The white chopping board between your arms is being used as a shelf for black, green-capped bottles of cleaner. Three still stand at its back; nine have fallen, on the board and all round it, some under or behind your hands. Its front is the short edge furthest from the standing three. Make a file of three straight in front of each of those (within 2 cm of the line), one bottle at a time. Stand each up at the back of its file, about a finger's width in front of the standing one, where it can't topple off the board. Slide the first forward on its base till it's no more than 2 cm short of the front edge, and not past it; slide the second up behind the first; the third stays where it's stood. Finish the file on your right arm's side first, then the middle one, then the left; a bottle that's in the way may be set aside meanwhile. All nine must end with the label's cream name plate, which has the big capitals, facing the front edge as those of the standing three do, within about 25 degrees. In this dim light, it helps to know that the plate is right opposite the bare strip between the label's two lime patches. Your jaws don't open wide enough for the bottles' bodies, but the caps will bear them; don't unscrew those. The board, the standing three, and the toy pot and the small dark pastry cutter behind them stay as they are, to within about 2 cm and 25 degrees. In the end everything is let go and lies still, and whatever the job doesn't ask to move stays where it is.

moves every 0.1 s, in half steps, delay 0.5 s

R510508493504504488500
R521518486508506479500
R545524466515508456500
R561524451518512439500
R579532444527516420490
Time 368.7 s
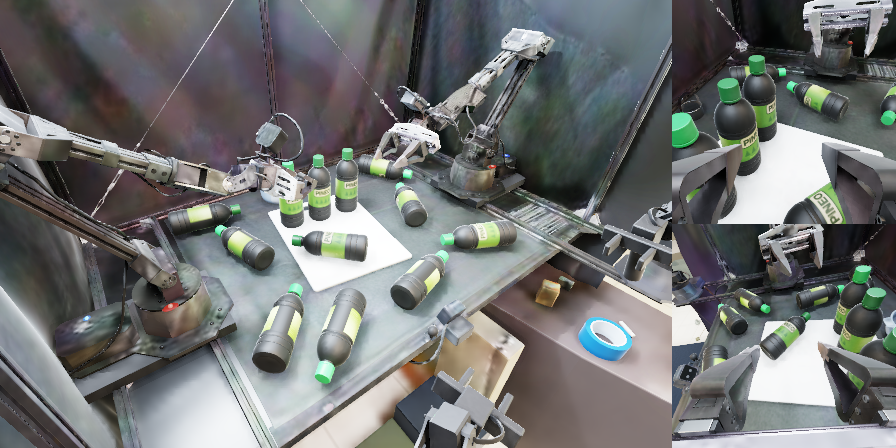C536 R527595448426534443443513581067 L480596430563532570425502566066

R585536443534518411490
R588540449539518407493
R589542451541516405500
R590544453541514408500
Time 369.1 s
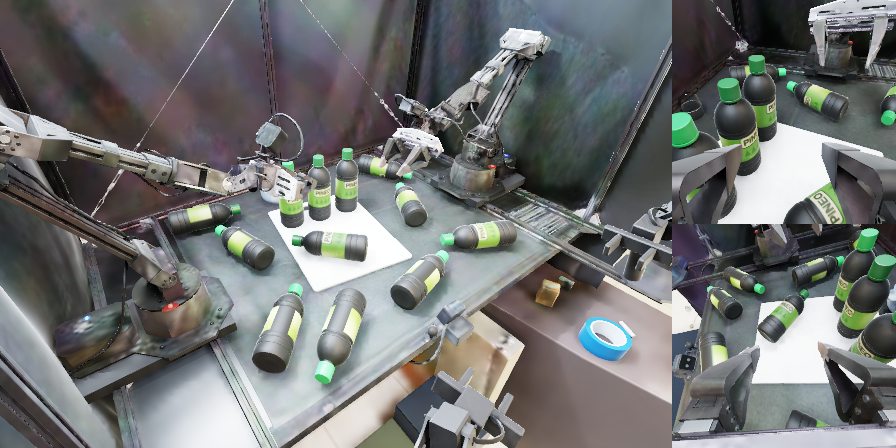C536 R531601446431553451451516586067 L480596430563532570425502566066

R590548453543510409500
R589556454535506424500
R585564459529504437500
R561552468516502462500
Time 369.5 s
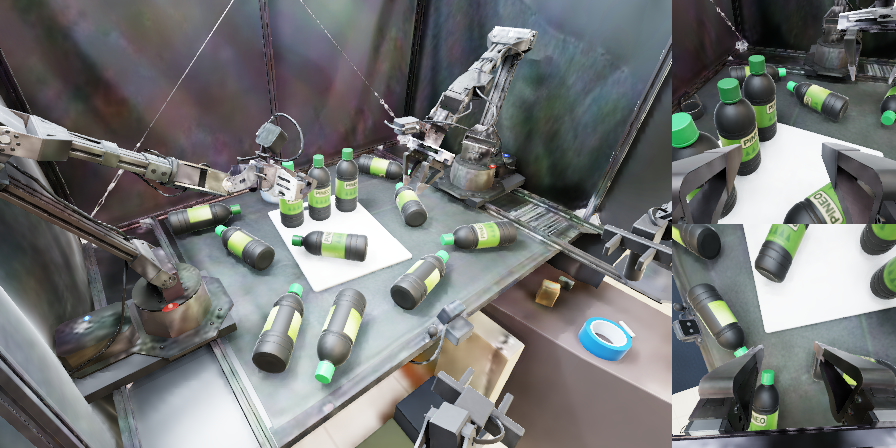C536 R547612438475594478475516596057 L480596430563532570425502566066

R541540478507500480500
R520514483
R511500488
R507492490
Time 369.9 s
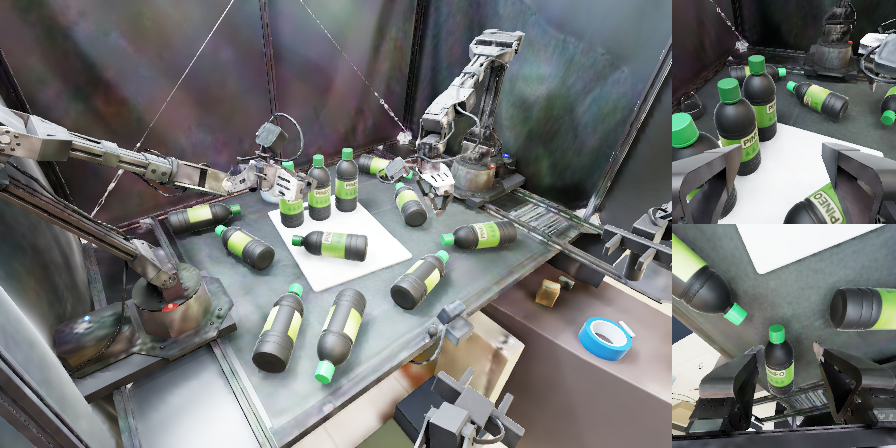C536 R562625432523597502486501599057 L480596430563532570425502566066

R506492492
R506492492
R503490492
R502492497
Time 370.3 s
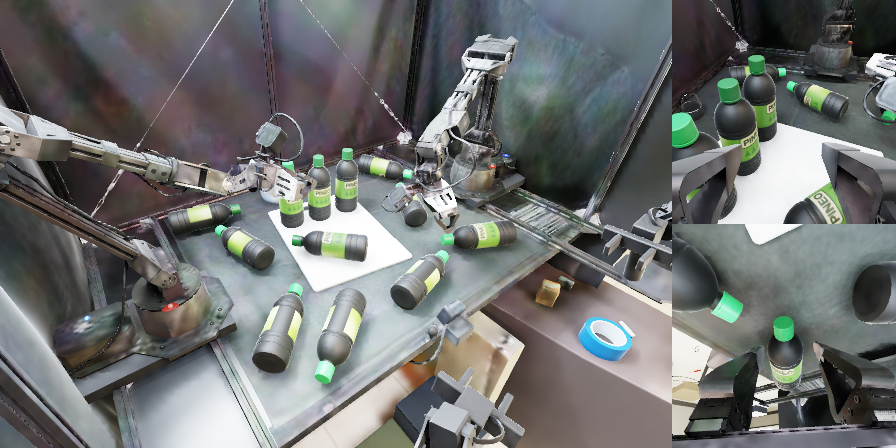C536 R567631431532594506486499599057 L480596430563532570425502566066

R500492497
R498492496
R498492496
R500494497
R500496497
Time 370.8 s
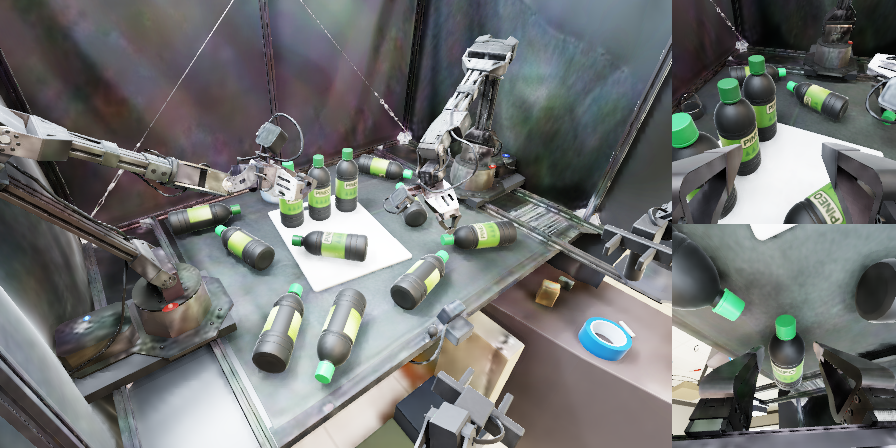C536 R568631430532594506486498599057 L480596430563532570425502566066

hold
hold
hold
hold
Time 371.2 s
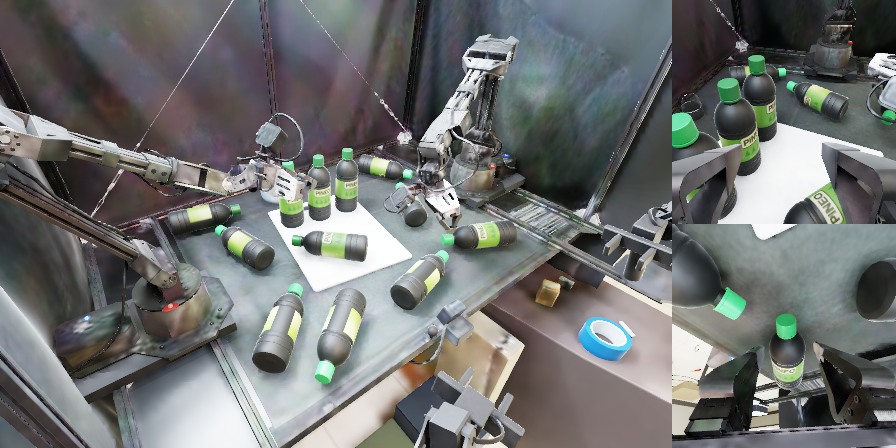C536 R568631430532595505486499599057 L480596430563532570425502566066

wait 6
R512532501500498500500
R523562502
R533582510501496498494
R533586512504498498494
R525558514505498496500
R515536514505500496500
R511520516505500496500
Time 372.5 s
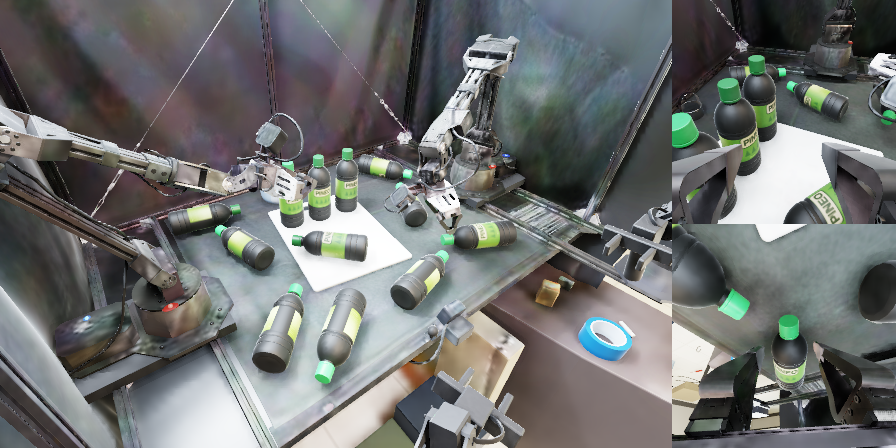C536 R568632429530595504486501599057 L480596430563532570425502566066

R509518514505500496500
R508516516505500496492
R505516514505500496492
R504512511505500496495
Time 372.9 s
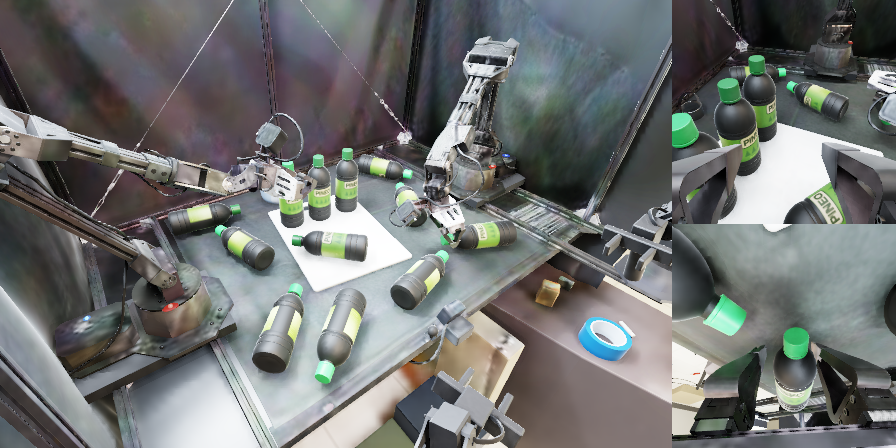C536 R572641428530595503485502599052 L480596430563532570425502566066

R505506506
R502504504
R501502506
R500502503500500500460
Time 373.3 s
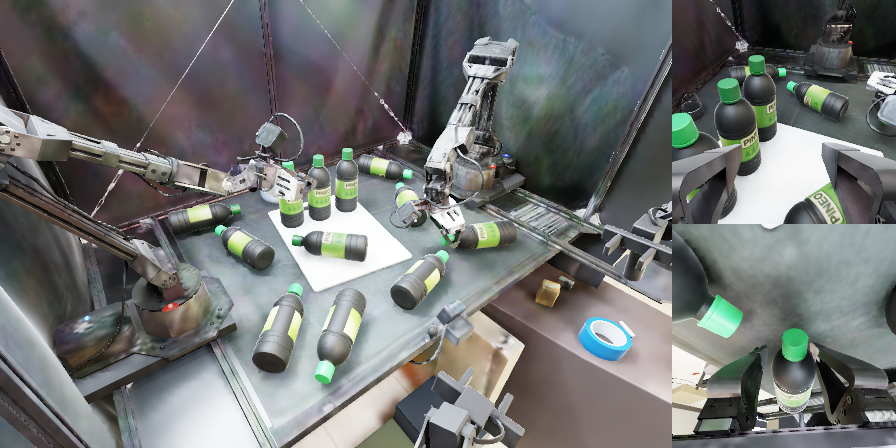C536 R572643429530595504485501599045 L480596430563532570425502566066

R500500500500500500460
R500500500500500500470
R498498499500500500472
R498500499500500500472
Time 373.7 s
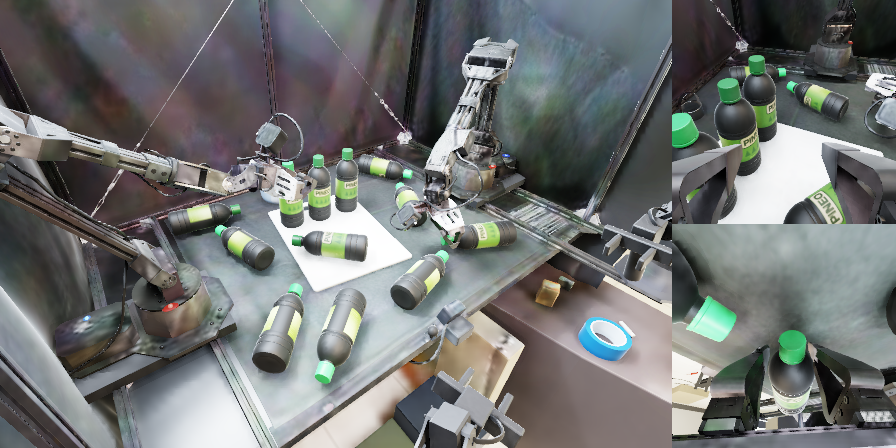C536 R573644430531595505485500599044 L480596430563532570425502566066

R500500500500500500472
R496476499
R491456498
R482410494
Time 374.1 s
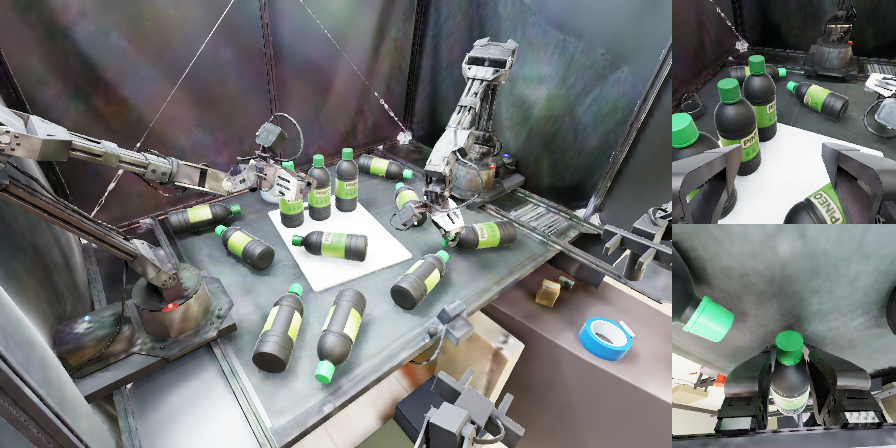C536 R573644430531595505485499599029 L480596430563532570425502566066

R472368487495500504490
R483352490494502505490
R500352493494502505490
R543378499495502504490
R576402505495500504490
R605434506493498502490
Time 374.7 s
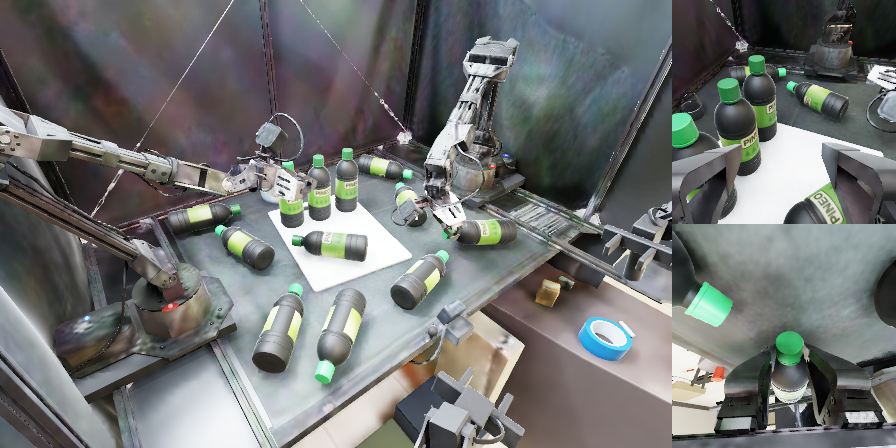C536 R573637431533594508483497599029 L480596430563532570425502566066

R614454510493498502490
R592458511
R567452507
R518428503492494514490
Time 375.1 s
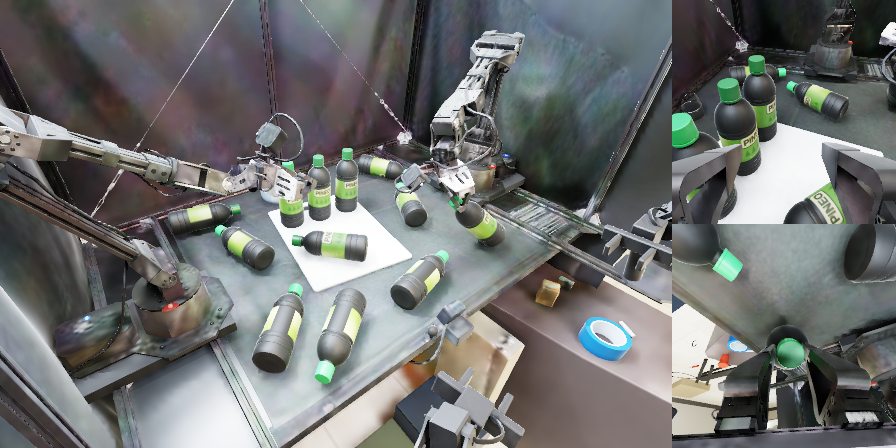C536 R575616432532594508485497599029 L480596430563532570425502566066

R483408502487490528490
R436408499481488543490
R400416500478490553490
R371434506481500548490
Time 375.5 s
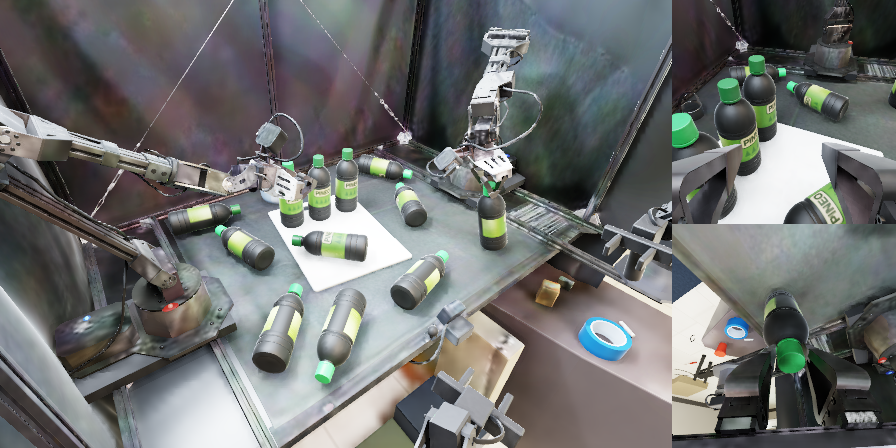C536 R592608433531595507484498599029 L480596430563532570425502566066

R356448510485508541490
R346464515487516530490
R348476519488518523490
R349488525490518517490
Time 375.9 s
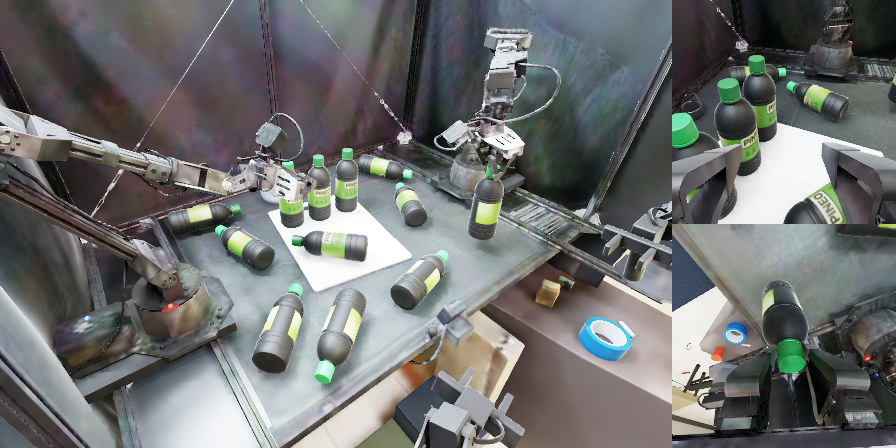C536 R588597435515599504478499598028 L480596430563532570425502566066

R350498528492518514490
R355508537497514508490
R356514542501510506490
R363518547499508504490
